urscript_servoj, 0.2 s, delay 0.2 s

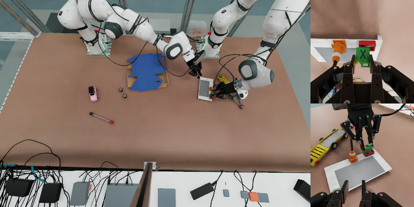R joints 69 73 2 -46 -52 160 60, 330 369 114, 49 60 -63, 78 -63 0, 28. L joints 33 16 -27 -137 -31 138 -50, 457 480 71, -9 -45 -89, 98 -17 -2, 32. Camera 839 28 932, -32 0 -95, -2 100 1
servoj([1.2037, 1.2712, 0.0312, -0.8034, -0.9109, 2.7888, 1.0535]) # right
rq_move(174) # right
servoj([0.5817, 0.2716, -0.4748, -2.3968, -0.5387, 2.4076, -0.8677]) # left
rq_move(162) # left

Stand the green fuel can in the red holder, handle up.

servoj([0.6638, 0.4001, -0.4786, -2.3029, -0.6248, 2.3055, -0.7145]) # left
rq_move(254) # left
